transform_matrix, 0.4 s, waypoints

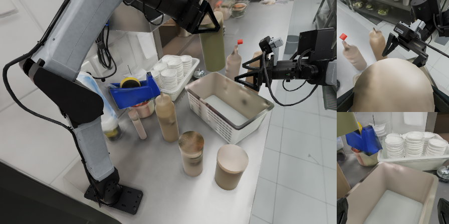R 439 -58 218, 23 95 -23, 97 -25 -7, 97. L 375 56 402, 44 -69 -57, -85 -52 -2, 66. Camera -80 4 549, 63 31 -71, 29 -95 -15
right matrix: 0.119 0.967 0.226 0.439 0.207 -0.247 0.947 -0.058 0.971 -0.066 -0.230 0.218; gripper: 0.097
left matrix: 0.281 -0.852 0.442 0.375 -0.496 -0.523 -0.693 0.056 0.822 -0.025 -0.569 0.402; gripper: 0.066

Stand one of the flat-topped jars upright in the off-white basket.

right matrix: 0.100 0.802 0.588 0.484 0.140 -0.597 0.790 -0.114 0.985 0.003 -0.172 0.234; gripper: 0.098
left matrix: 0.480 -0.724 0.495 0.413 -0.513 -0.690 -0.511 0.040 0.712 -0.008 -0.702 0.337; gripper: 0.026
